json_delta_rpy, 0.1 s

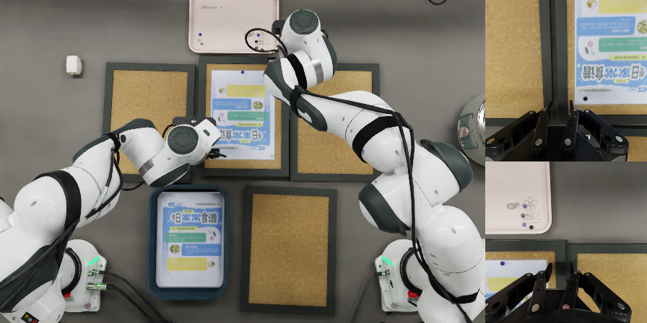R 616 -150 54, -1 0 -100, -2 -100 0, 42. L 338 133 56, 1 0 -100, -1 -100 0, 40. Camera 209 -1 1267, 9 0 -100, 0 -100 0

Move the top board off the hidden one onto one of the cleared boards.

{"right": {"position": {"x": 0.8, "y": 1.6, "z": -5.7}, "grip": 0.47}, "left": {"position": {"x": 0.3, "y": -1.4, "z": -4.1}}}
